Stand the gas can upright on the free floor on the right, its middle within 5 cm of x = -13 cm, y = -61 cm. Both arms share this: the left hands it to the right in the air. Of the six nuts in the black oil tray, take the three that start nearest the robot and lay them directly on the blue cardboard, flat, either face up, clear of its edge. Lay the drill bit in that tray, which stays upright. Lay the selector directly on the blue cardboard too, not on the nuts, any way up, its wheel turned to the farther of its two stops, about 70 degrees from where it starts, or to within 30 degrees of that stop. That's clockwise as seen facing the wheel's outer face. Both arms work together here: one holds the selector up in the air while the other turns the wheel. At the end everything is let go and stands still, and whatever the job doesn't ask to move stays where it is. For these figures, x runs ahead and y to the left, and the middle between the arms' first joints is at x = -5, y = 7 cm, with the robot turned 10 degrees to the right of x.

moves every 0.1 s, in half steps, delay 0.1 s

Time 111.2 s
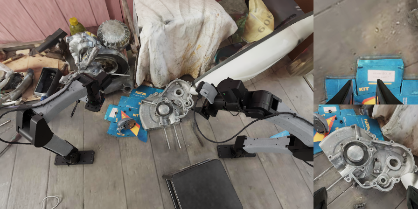C564 R544660335441568543547486587085 L415703343482598502518501598026

L319480450494478502500
L317492458494480504500
L316500464494484504500
L316506474494486502500
L317506484496486498500
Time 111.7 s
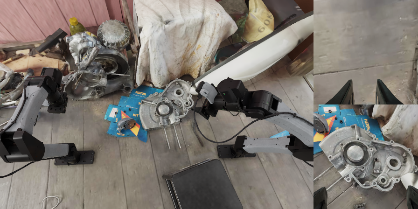C564 R544660335441568543547486587085 L374698337482598499488499599026

L316508488496486498500
L318510494498486498500
L322516490498486498500
L324522490498484498500
L324530488498480498500
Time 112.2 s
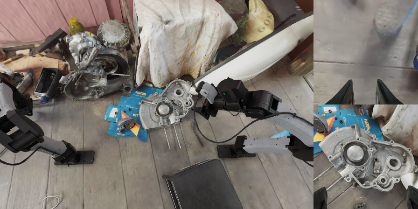C564 R544660335441568543547486587085 L333699334481598494467500594026

L324538488498478500500
L333548487498474500500
L339554485498470498500
L357558487498472498500
L373560486498474498500
